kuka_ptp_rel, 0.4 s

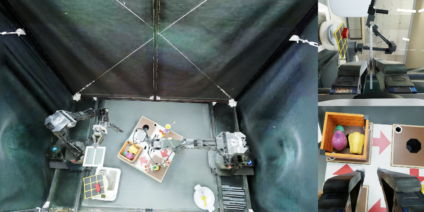R joints 0 10 -1 -12 56 28, 31 27 189, 18 42 -89, 92 -38 1, 19. L joints 55 7 45 -42 119 65, 8 317 202, -100 0 1, 1 0 100, 4. Camera -220 -21 1244, 43 -1 -90, 3 -100 3

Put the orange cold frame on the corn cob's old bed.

R: PTP_REL {A1 -0.26, A2 10.38, A3 -8.19, A4 -2.17, A5 -2.27, A6 3.77}
R: GRIP(18.6)
L: GRIP(0.0)
